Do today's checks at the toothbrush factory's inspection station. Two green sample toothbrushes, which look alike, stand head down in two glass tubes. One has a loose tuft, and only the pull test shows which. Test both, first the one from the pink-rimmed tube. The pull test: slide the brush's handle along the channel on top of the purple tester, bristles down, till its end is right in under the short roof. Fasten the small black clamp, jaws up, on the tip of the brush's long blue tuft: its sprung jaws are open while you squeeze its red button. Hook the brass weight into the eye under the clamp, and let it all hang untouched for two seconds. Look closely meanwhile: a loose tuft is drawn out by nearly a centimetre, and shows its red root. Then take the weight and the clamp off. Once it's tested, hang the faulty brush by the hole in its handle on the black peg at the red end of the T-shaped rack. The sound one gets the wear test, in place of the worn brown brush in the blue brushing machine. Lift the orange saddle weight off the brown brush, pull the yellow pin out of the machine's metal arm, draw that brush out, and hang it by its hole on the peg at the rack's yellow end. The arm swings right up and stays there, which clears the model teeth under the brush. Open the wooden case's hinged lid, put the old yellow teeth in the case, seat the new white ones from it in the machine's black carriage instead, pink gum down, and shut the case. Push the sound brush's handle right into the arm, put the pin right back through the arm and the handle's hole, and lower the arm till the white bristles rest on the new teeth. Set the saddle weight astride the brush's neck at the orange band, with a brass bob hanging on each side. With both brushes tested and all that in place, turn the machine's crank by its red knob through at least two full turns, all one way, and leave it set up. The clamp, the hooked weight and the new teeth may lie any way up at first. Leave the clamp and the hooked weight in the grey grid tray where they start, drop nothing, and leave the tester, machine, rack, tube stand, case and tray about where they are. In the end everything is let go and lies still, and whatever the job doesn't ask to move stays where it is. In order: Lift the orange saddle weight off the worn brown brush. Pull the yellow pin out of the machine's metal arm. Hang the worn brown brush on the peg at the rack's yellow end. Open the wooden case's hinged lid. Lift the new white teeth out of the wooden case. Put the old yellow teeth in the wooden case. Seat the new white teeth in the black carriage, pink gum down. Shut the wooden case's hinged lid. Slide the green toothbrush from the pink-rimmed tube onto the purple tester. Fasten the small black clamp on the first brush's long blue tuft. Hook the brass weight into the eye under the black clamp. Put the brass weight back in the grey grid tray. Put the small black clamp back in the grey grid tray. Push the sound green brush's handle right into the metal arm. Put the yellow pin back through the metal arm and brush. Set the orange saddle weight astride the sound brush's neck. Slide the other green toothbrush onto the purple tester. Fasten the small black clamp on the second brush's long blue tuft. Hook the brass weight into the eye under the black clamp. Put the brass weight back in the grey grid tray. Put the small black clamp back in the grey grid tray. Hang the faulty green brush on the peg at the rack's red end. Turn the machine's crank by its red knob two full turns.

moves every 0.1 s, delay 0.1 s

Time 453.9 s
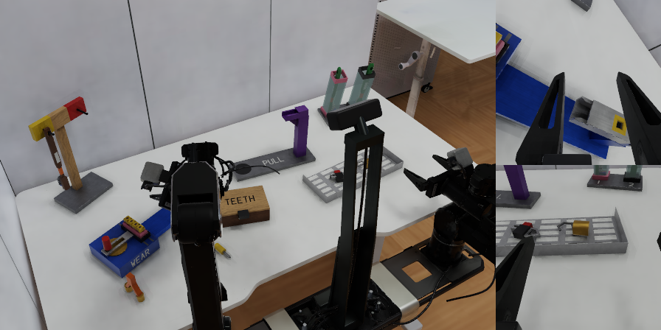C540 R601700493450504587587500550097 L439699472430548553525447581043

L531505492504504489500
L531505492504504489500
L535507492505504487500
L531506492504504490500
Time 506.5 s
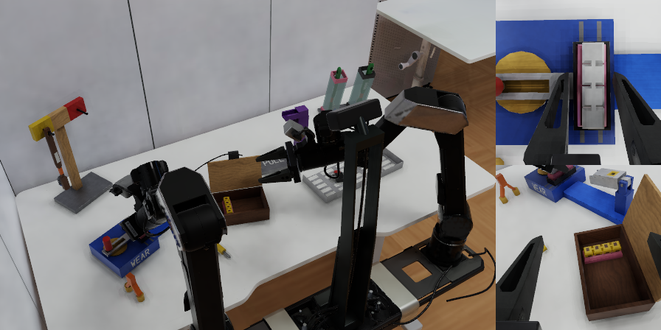C540 R500690478403523492494510599082 L426715456448575541564503577037

hold
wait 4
R508498511501505500478 L504486497
R516496522501510500477 L509472494
R513495518501508501487 L506472497503500501500
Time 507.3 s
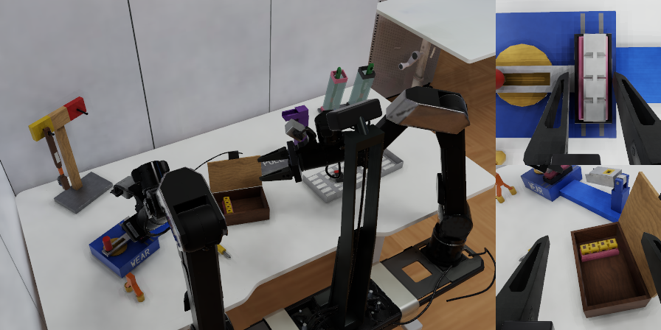C540 R503690481403524498500510600062 L428713454449577538564504577037

R514494519501509501500 L509475503505499500507
R519495526501512500500 L514479503503497497507
R520495527501512500500 L515480505503498496500
R520493528501513500500 L518483511504496494500
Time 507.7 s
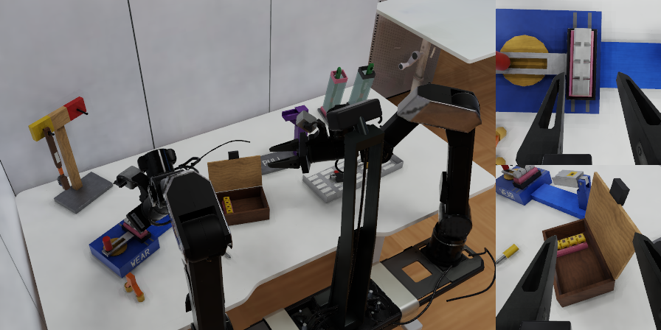C540 R509687490403522512514507599060 L432705454450577540561498579043

R521494530501514500500 L522488516504494492500
R521494528501513501500 L522492519503495492500
R521495528501512501500 L522495519503495491500
R522495530500513500500 L524494519503494491500
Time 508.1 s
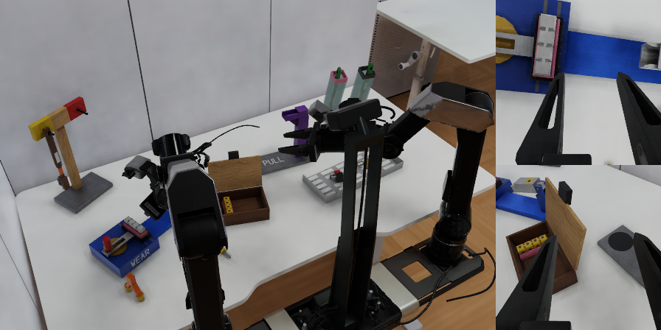C540 R517686501407522529531505595060 L441701460456580540551486585043

R520495529501513500500 L523493518503495492500
R521495528501513501500 L523494518503495491500
R522496530501513501500 L524494519503494490500
R521495529501513501500 L523494518503495491500
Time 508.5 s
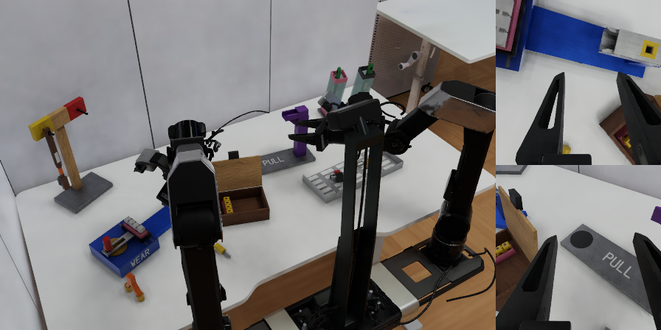C540 R525684512413521545547504588060 L450698466462583540539475589043

R521495530501513501500 L524495519503495491500
R522496530501513501500 L525494519503493490500
R522496529501513500500 L523494518503494491500
R521496530501513501500 L523495518503495491500
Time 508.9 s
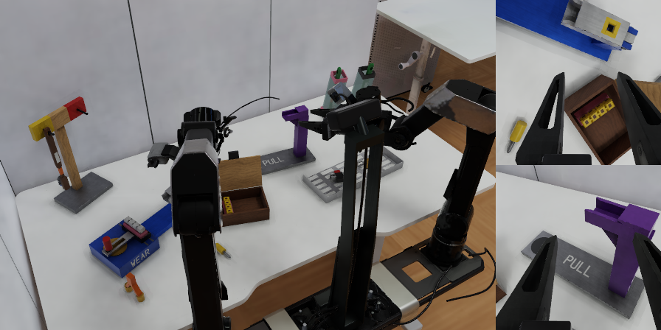C540 R533682524422520560562502579060 L459695472469586542526465590043

R521496532501514501500 L524495518503494491500
R521497531501513501500 L524495518503494491500
R521496530501513501500 L524495519503494491500
R522497532501514501500 L524495519503494491500
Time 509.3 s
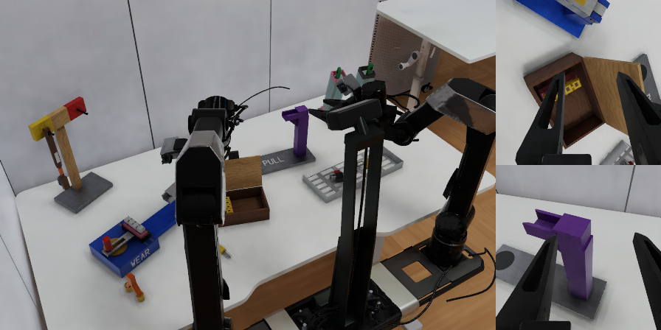C540 R541681534433518572573501568060 L467693478476587543513459590043

R521497531501513501500 L524495518503495491500
R521498531501513501500 L524495518503494491500
R522498532501513501500 L524495518503493491500
R521498531501513501500 L524495518503495491500
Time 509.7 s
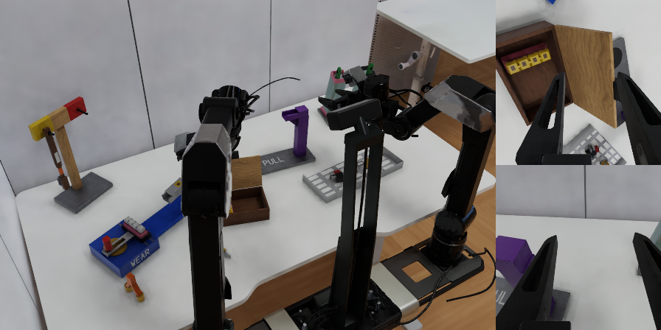C540 R551680547448516584585501553060 L477689485483587546495452588043

R522498531501513501500 L522497516503496492500
R520498529502512501500 L518497514503496493500
R518499526501511501500 L515498511502496494500
R514500520501508500500 L511498509501497496500
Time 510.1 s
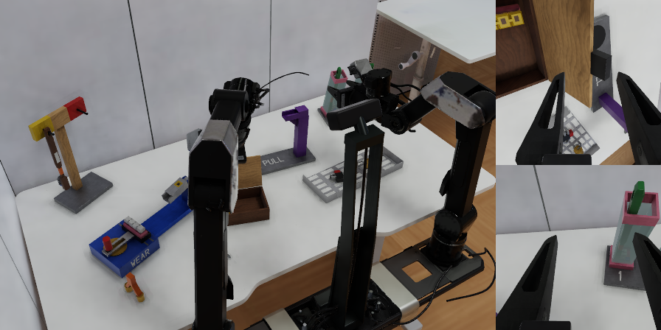C540 R558680558462514591592500538060 L484688490489586549484450585043

R511499517501507500500 L507500505
R510500514500506501500 L503501502
R507500512500505501500
R506500510500504500500
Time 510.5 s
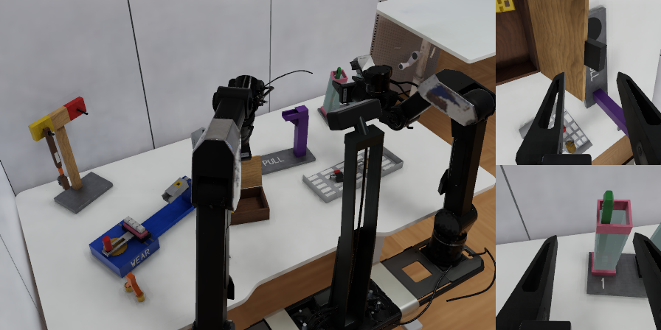C540 R562679563468514594595500532060 L486688491490586549482450585043

R505500508500503500500
R506500508500503500500
R506501508500504500500
R505501508500504500500
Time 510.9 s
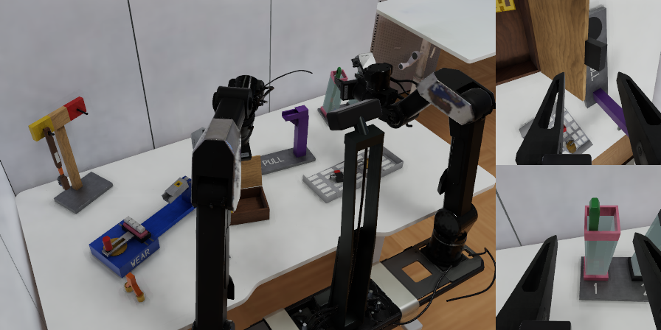C540 R564679565472513595596500528060 L486688491490586549482450585043

R503501506
R502500503
hold
hold
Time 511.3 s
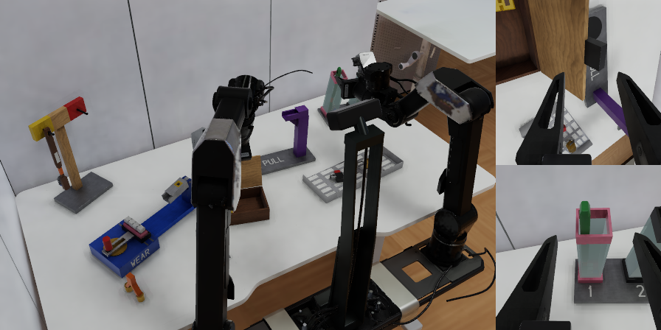C540 R565679567474513596597500526060 L486688491490586549482450585043

hold
L497511506
L495522513
L494527512
L495526510
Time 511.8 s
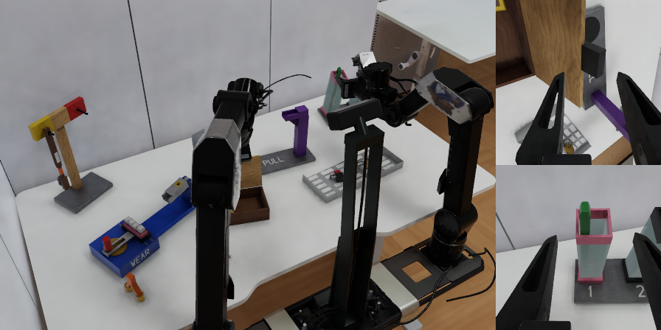C540 R565679567474513596597500526060 L485693495491586550482449584043

L499513498501500501500
L502502488503500501500
L505495474507500502500
L507492465510501502500
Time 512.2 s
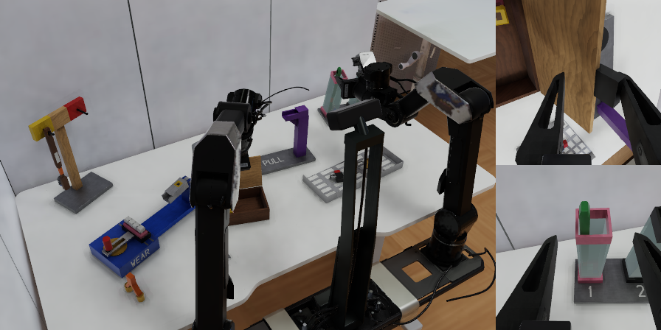C540 R565679567475513596597500526060 L485698494489584553482446582043

L508499459510501501500
L507504459510500501500
L504502472507501501500
L504507476507501501500
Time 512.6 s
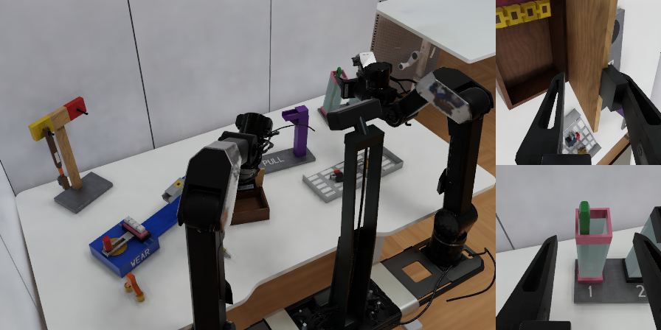C540 R565679567475513596597500526060 L488700481488579561484438577043

L504514476510500502500
L503514478505501502500
L503516481505501501500
L503521485509500501500
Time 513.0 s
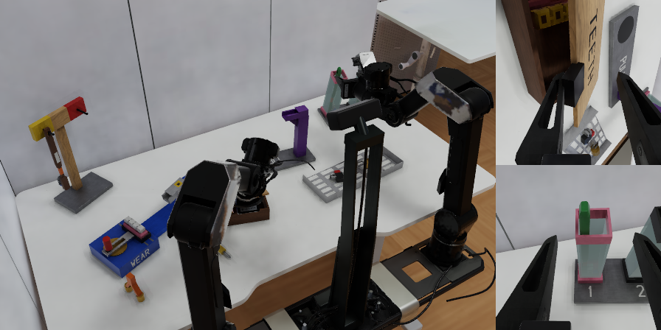C540 R565679567475513596597500526060 L489705474486571569485429569043

L502529483507501502500
L501527488505501502500
L500522493504500502500
L500520496503500502500
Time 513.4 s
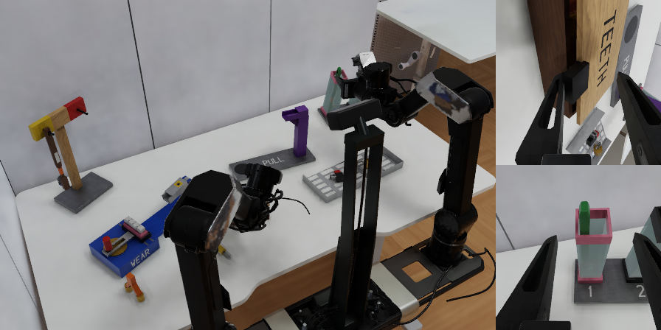C540 R565679567475513596597500526060 L490714470485564576486423562043

L500513497
L499507498
L501495493501500500500
L502488487
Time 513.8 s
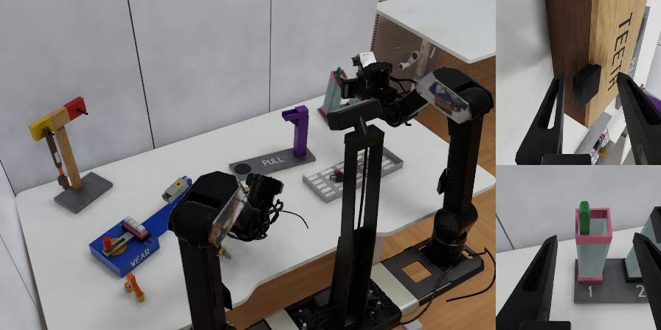C540 R565679567475513596597500526060 L490717469485563576487422562043

L503483482
L504480482
L503485490
L502491497
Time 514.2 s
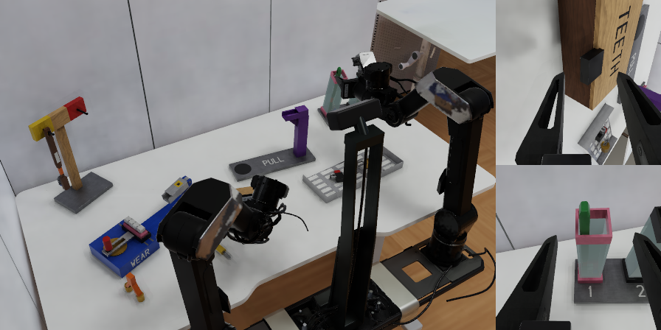C540 R565679567475513596597500526060 L492713463485563576487422562043

L500496500
L500498500
hold
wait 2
R495503509496499499472
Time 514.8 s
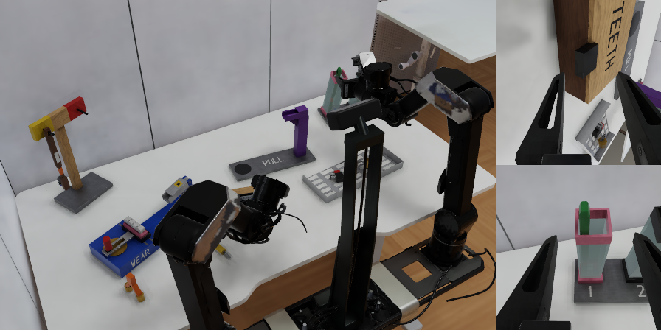C540 R565679567475513596597500526060 L492712463485563576487422561043

R491505517492498498472
R493503514494498499484
R494502512496499499500
R493502512496499499500
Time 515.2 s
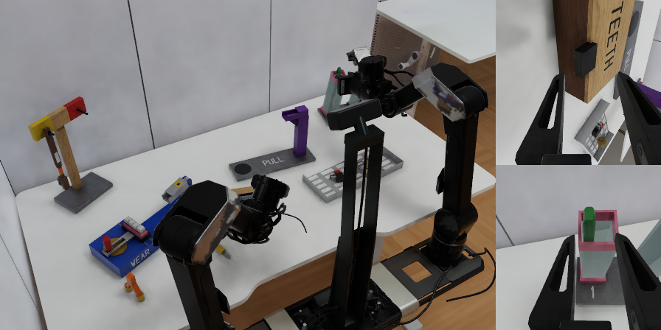C540 R563681572474522594596500527032 L492712463485563577487422561043

R493502513497498499500
R495502510498498499500
R497502508
R497502507
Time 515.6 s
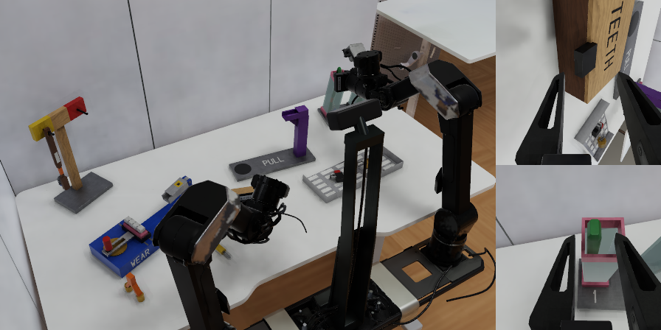C540 R561682576473525593596500528032 L492712463485563577487422561043

R497502507
R497502507
R497502507
R498502506
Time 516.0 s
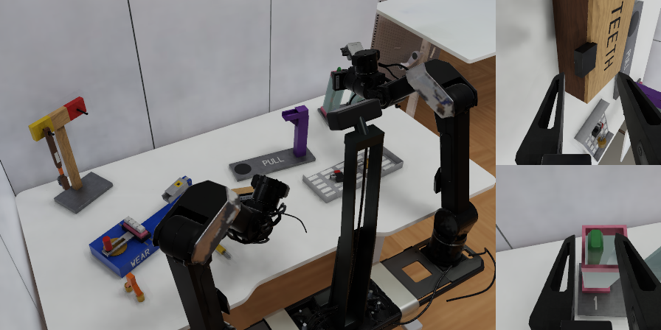C540 R560682579473525593596500528032 L492712463485563577487422561043

R498501503
hold
R499500500499500499468
R499500499499500499468
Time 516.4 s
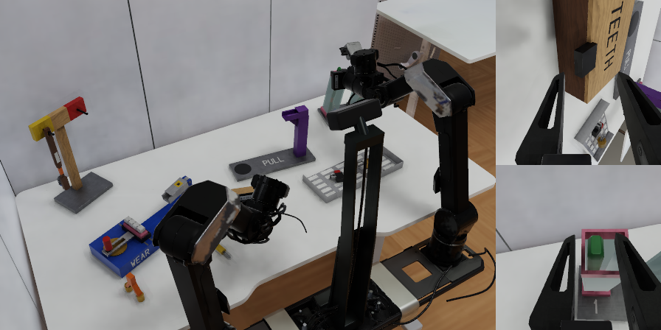C540 R560683580473526593596500528018 L492712463485563577487422561043

R498499499500499500483
R499499500500499500491
R500500500500500500491
R499500499500500500491
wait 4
R500485496
R500470492
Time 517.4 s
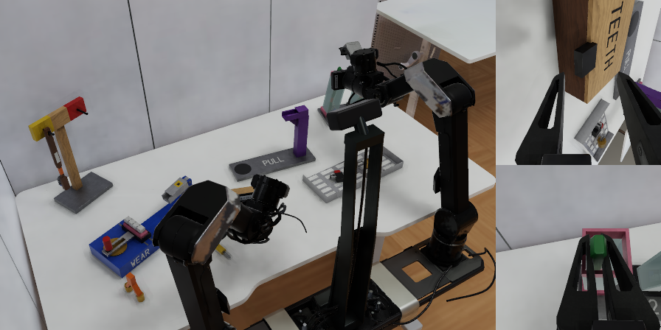C540 R560683580473528592596500528010 L492712463485563577487422561043

R501455489
R502448489
R503447489503500502491
R503448490
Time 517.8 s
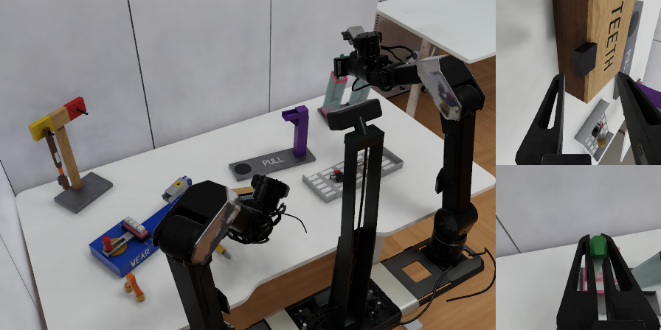C540 R560666576473527592596499529010 L492712463485563577487422561043

R503449490
R503449490
R502454491
R502458493501500501491
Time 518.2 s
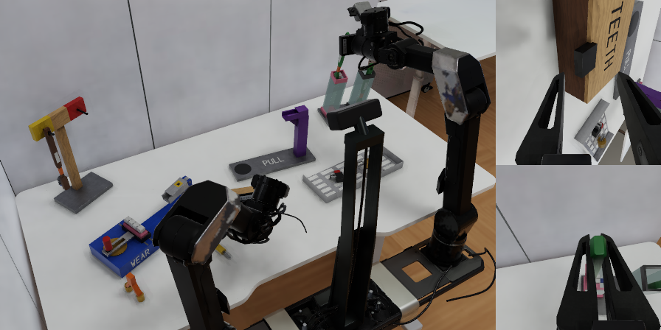C540 R561648572472527592596499529010 L492712463485563577487422561043

R501475496
R500490500
R500502501
R500503501
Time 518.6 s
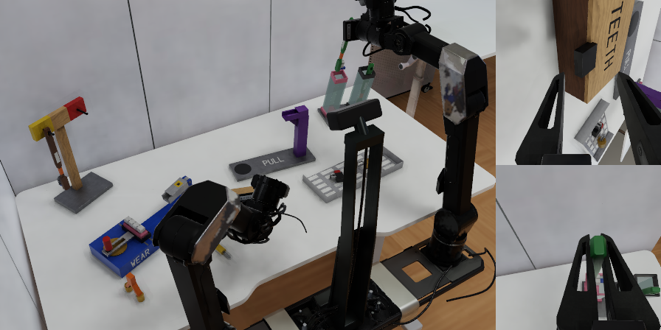C540 R562642571472526593596500529010 L492712463485563577487422561043

hold
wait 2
R496500488497499505491 L506488507501502495495
R492499477495499509491 L512476515502504491495
R493496478497498507491 L509476515504502492500
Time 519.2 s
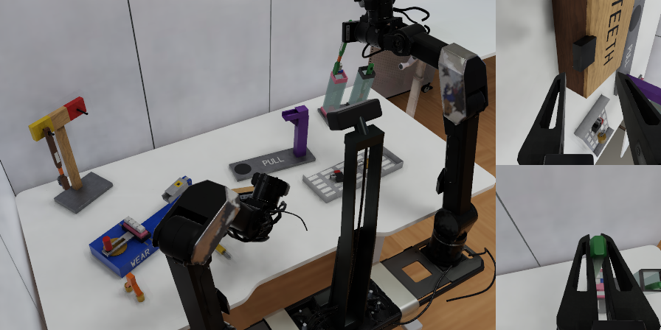C540 R560643567470528591595507529010 L495708465492563577484423561039

R492495477497498507491 L509477515504502492500
R490499475495498509491 L513476517502504490500
R487499470495498510491 L515469522503504489500
R493498480497499507491 L509480515502502493500
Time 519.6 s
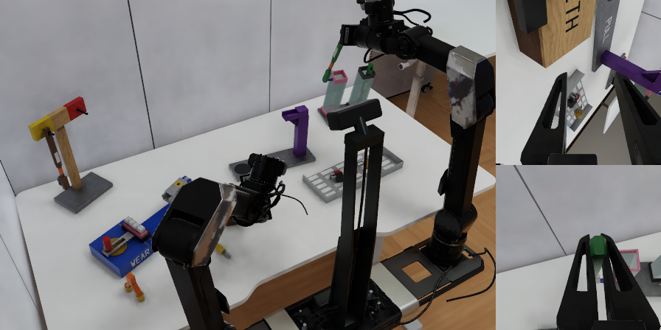C540 R556642558465529589593521530010 L500698471504560580477423559039

R493498480497498507491 L509482514502502493500
R491500476496498509491 L512479516502503491500
R488500471495497510491 L515471521504504489500
R492499480497498507491 L509481515502502492500
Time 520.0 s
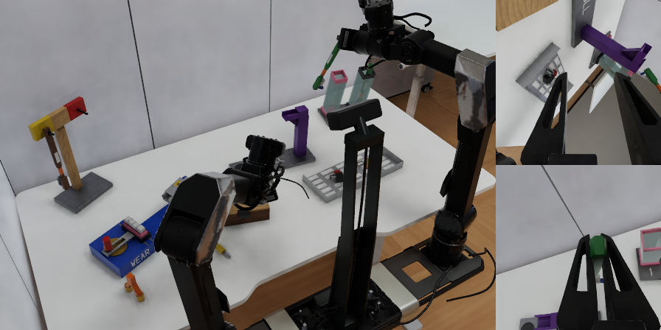C540 R553642549459530586589535530010 L505688477516555582471423557039

R493500481497498507491 L509482515501502493500
R492503478496498509491 L513478518501504491500
R490502474496498510491 L515472522503504489500
R493500481497499507491 L509483516502502493500
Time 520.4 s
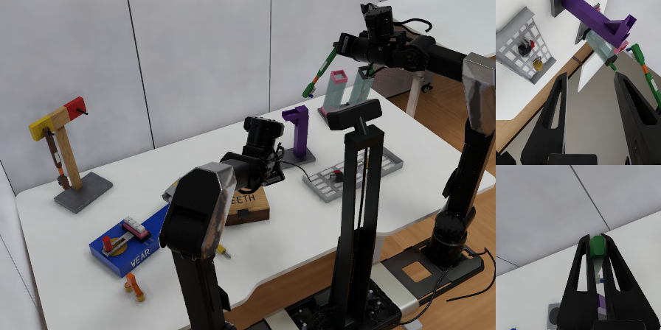C540 R549644541454530583583547530010 L510679482527550582464426557039

R492502480496498508491 L508485517502503493500
R490506476495498511491 L511481522502505489500
R490506475496497511491 L510479524503504489500
R489509473494497512491 L506486526503503489500
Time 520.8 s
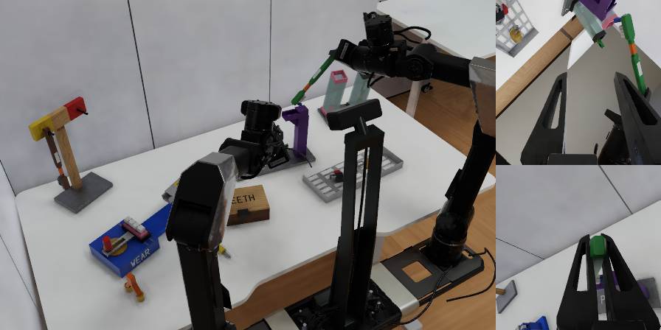C540 R546646533448529580575559528010 L515670489538542582458429556039

R489513470493497515491 L504491527503504488500
R492510478496497510491 L500497521501502493500
R492513478495497510491 L498503511
R490515475493498514491 L499503504
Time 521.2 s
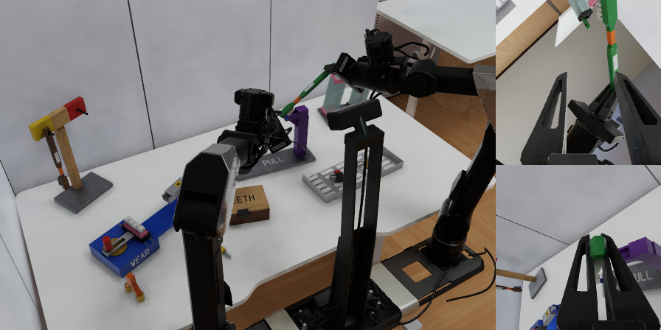C540 R542650524441526576562574524010 L516667495546535582452432556039

R493513480496497509491 L499502502
R494514483496497508491 L499502502
R494514484495498510491 L499502502
R495515484496498509491 L499502502
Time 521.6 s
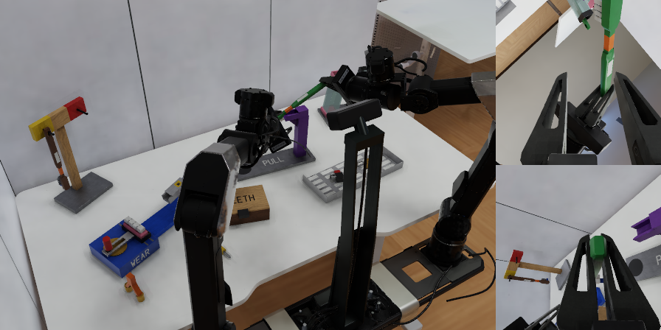C540 R539656516435522572550584519010 L516668496546536582452432556039

R496511488497499506491
R497509491498499505491
R497507493498499505491
R498507494498499504491
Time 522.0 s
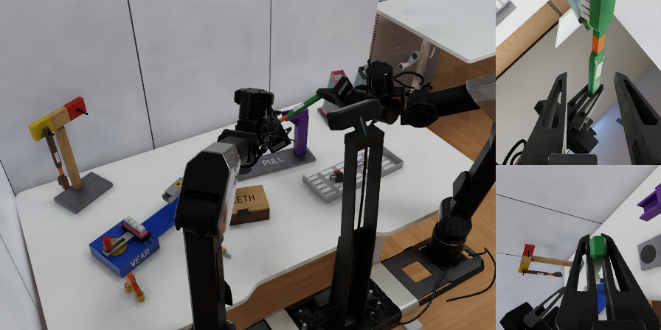C540 R537660513432520571544588517010 L516668496546536581452432556039

R499506494499499504491
R499505495499500504491
R499505495498500504491
R498504495498499504491
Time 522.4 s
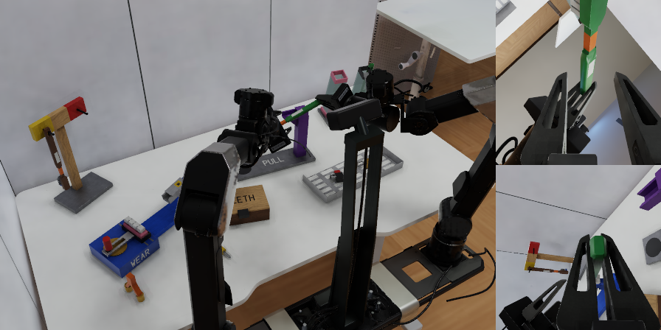C540 R536663511430518570538591515010 L516668496546536581452433556039

R499503497
R499501498
hold
hold
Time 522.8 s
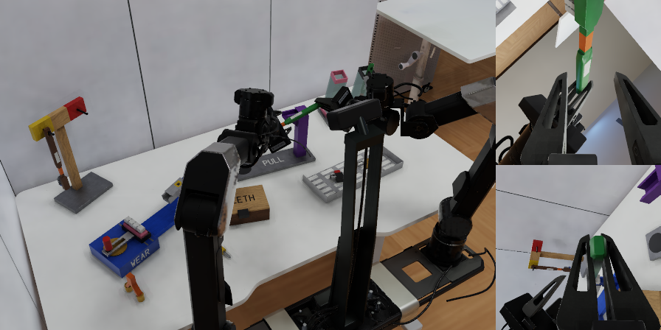C540 R536664510430518569537592514010 L516668496546536581452433556039

hold
hold
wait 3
L505503506
L510506510
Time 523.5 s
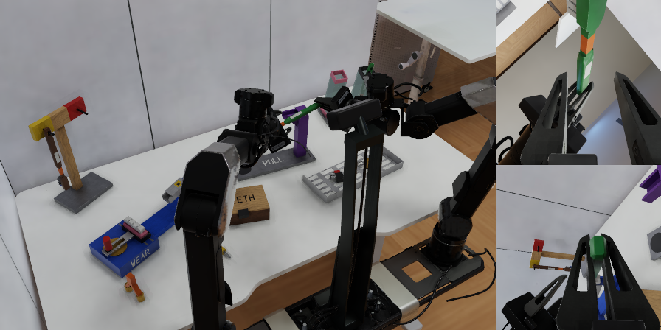C540 R536663510430517569536592514010 L516668497546536582452433556039

L512508512
L511508509
L509506508
L507504507
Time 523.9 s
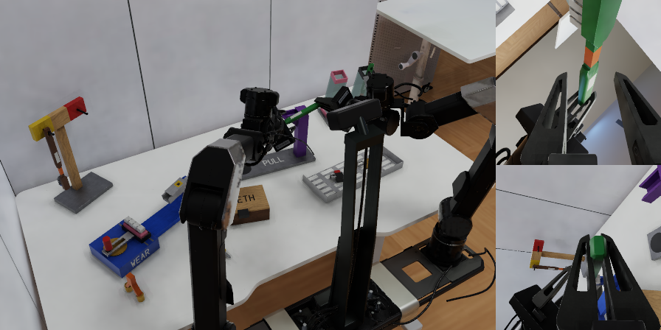C540 R536663510430517569536592514010 L519670500545536581452433557039

L506504507
L505504507
L505503507
L506503507
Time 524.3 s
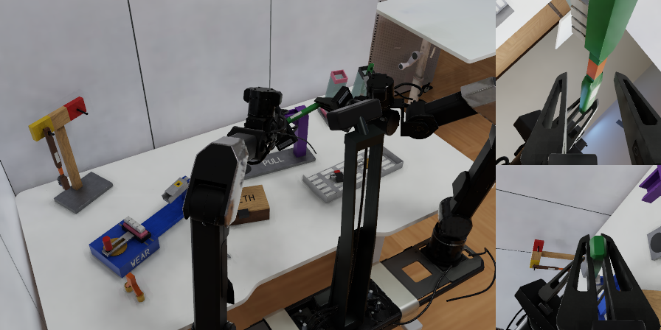C540 R536664510430517569536592514010 L521671503545536581452433557039

L505502504
L503502501
hold
L501499499501501500468
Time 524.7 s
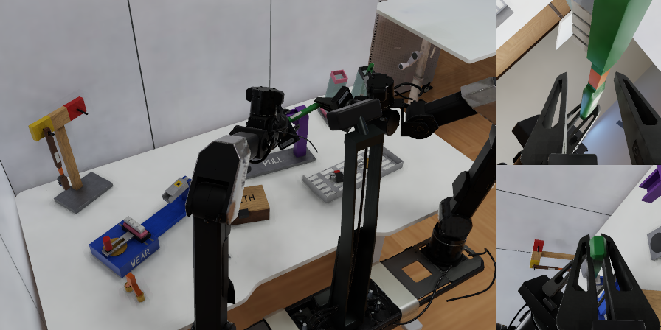C540 R536663510430517569536592514010 L522672504545536581452433557039

L501500499501501500468
L501500499501500500482
L501500499500500500493
L500500500500500500493
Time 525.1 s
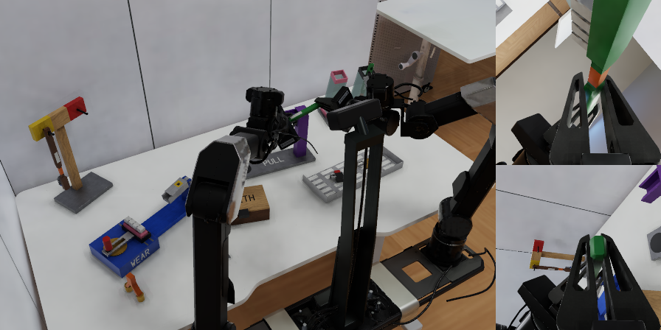C540 R536664510430517569536592514010 L522672504546535581452433556015

L500500500500500500493
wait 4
R500500500500500500520
R500500500500500500520
R501500500500500500515
hold
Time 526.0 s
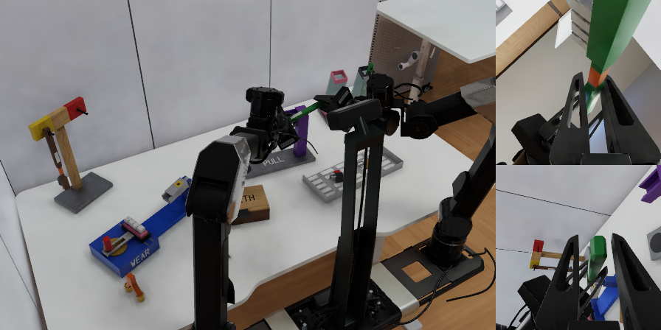C540 R536664510430517569536592514029 L522672504546535581452433556015

hold
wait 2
R506499495
R510498491
R511498489
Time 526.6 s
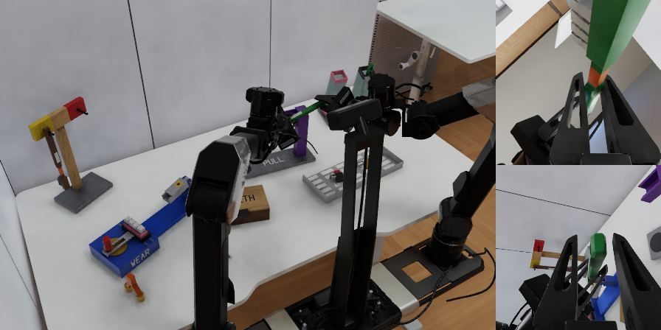C540 R538663508430517569536592514029 L522672504546535581452433556015

R509498490
R507499492
R506500493
R506500494
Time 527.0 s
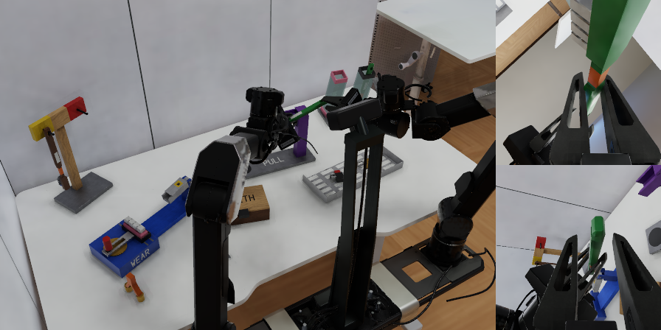C540 R541662505430516569536592514029 L522672504546535581452433556015

R506500494
R505500494
R504500495
R502501497
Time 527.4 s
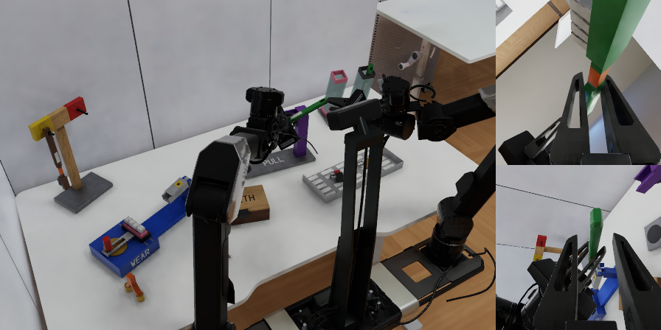C540 R543662503430517569536592514029 L522672504546535581452433556015

hold
hold
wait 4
L486503504499499504490
L472505509497499508490
